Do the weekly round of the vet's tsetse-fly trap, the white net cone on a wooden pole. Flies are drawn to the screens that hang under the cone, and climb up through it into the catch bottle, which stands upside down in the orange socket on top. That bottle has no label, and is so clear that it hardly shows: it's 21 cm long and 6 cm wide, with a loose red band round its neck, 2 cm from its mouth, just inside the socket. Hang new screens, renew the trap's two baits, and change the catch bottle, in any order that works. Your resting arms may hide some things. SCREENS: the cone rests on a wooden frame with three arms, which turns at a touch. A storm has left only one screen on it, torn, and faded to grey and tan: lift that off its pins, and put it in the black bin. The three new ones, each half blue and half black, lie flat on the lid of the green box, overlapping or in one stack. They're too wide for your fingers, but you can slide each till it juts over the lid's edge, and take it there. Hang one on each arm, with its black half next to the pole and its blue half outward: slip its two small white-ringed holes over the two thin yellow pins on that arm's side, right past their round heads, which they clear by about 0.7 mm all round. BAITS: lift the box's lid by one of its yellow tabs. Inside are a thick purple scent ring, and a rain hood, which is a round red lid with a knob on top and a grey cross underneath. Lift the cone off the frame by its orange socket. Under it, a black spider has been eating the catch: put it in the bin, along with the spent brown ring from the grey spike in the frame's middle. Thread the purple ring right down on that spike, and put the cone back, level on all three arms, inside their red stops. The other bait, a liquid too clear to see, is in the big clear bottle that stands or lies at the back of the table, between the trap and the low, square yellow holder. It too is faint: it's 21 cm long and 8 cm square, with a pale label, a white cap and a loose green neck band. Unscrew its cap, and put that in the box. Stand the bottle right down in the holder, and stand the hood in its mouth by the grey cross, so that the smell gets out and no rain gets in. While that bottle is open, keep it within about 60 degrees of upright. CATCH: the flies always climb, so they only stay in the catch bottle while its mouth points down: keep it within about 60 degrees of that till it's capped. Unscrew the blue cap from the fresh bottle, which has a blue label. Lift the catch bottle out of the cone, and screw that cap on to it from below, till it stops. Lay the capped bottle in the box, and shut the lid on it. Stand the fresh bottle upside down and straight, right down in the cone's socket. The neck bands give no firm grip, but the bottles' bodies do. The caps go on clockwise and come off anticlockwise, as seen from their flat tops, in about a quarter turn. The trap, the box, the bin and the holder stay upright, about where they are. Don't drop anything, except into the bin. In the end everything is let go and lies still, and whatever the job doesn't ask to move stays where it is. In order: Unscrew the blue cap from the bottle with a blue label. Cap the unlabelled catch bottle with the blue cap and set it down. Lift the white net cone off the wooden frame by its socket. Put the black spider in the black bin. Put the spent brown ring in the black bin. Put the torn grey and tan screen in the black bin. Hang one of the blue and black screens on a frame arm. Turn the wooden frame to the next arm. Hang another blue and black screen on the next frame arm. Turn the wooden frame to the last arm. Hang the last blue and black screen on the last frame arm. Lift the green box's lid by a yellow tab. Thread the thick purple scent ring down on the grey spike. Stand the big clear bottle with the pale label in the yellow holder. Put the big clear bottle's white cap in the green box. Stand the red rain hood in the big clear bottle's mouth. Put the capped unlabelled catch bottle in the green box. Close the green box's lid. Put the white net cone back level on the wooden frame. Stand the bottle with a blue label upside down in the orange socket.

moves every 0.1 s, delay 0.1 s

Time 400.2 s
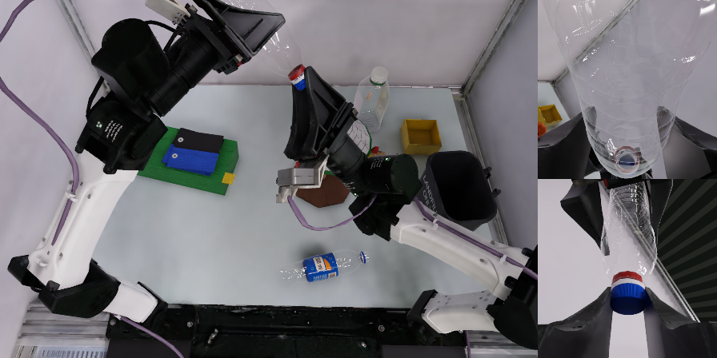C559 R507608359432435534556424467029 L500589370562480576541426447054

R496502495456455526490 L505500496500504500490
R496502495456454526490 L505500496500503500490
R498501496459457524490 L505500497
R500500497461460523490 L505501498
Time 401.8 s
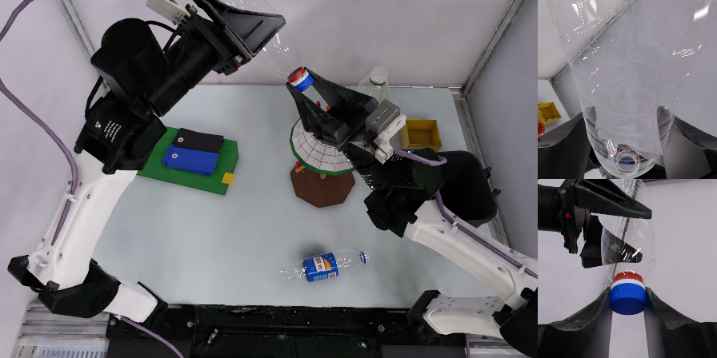C559 R508605356439430536571472565029 L500589369563481575540426447054

L502500499
L502501500
hold
hold
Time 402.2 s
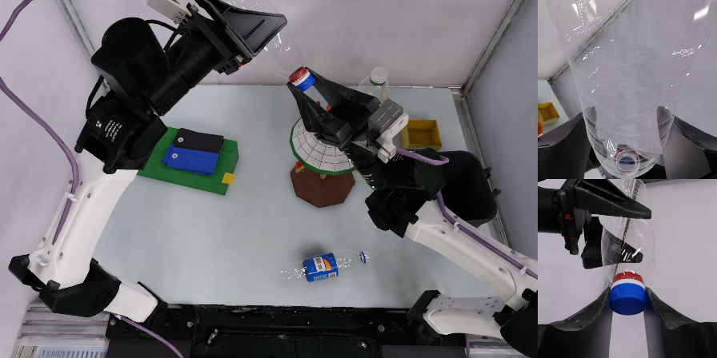C559 R508605355439430536570472565029 L500588369564480574540426446054

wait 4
L500502500
L500502500
L500503500
R498501499490490506490 L500503500
R497501497480479512490 L500503501
R498501499477476514490 L500503501
R499501500477477514490 L500503501
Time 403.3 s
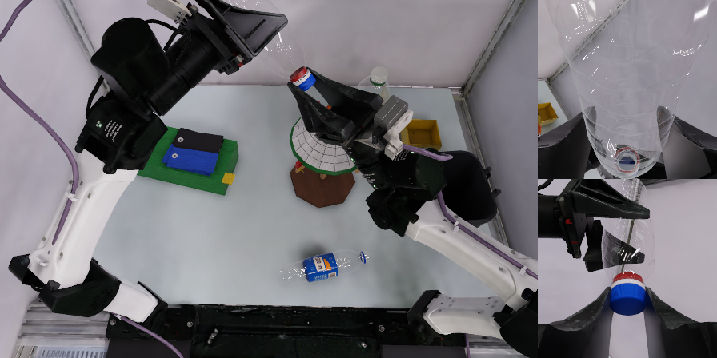C559 R509604355440429536567479571029 L501588369564480574539426446054

R499500500482483510490 L499502500
R498500499487487507490
R498500498490491505490
R498500499493494504490
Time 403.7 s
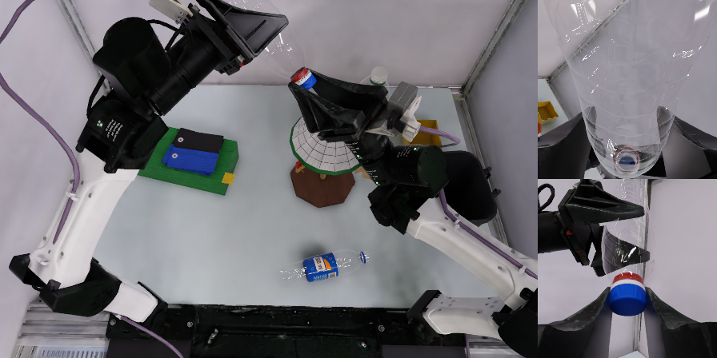C559 R509604355441428537558493581030 L501589369565481574539425446054

R498499499494495503490
R498499499495496502490
R498499499496497502490
R499499500497498501490
